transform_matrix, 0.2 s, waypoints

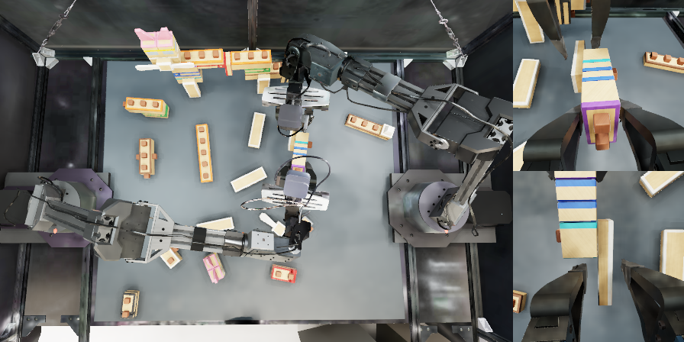R 199 -109 91, -50 -7 -86, 12 98 -15, 33. L 100 -116 100, 87 -18 -45, -13 -98 14, 31. Camera 0 0 850, 11 -2 -99, 0 -100 2
right matrix: -0.855 0.122 -0.503 0.199 0.180 0.981 -0.069 -0.109 0.486 -0.150 -0.861 0.091; gripper: 0.033
left matrix: 0.467 -0.129 0.875 0.100 0.068 -0.981 -0.181 -0.116 0.881 0.144 -0.450 0.100; gripper: 0.031

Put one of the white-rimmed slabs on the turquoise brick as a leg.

right matrix: -0.855 0.136 -0.501 0.209 0.192 0.979 -0.062 -0.109 0.482 -0.149 -0.863 0.104; gripper: 0.034
left matrix: 0.467 -0.136 0.874 0.100 0.071 -0.979 -0.191 -0.116 0.882 0.151 -0.447 0.102; gripper: 0.000
